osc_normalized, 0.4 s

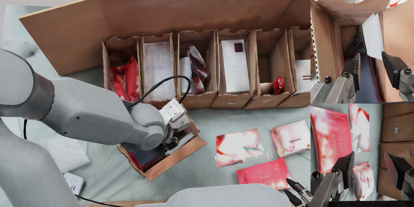R 112 -313 156, 68 40 -61, 65 6 76, 45. L 270 21 201, 5 -22 -97, -85 -51 7, 30. Camera 97 77 1275, 25 -1 -97, -6 -100 0

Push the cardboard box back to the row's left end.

[0.000, 0.000, 0.000, 0.000, 0.000, 0.000, 0.08, 0.085, 0.486, 0.099, -0.027, -0.029, -0.011, 0.20]
